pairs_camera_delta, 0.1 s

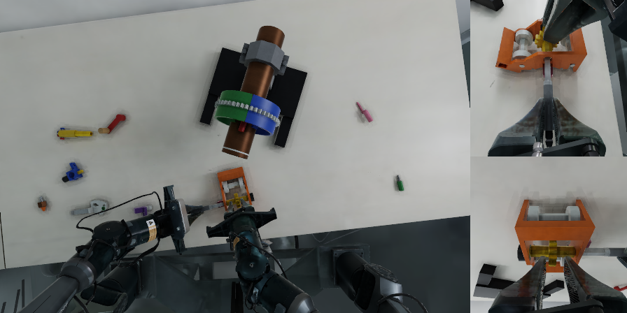R 6 128 622, -13 -39 91, -96 26 -3, 24. L -101 146 643, 68 -11 72, 23 97 -7, 12. Camera 696, -1 -2 -100

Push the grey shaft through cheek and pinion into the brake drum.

R: position x=+0 y=-5 z=-21 rotation rx=+0.2 ry=+0.5 rz=+0.6 grip=+1 | L: position x=+0 y=+0 z=+0 grip=-12
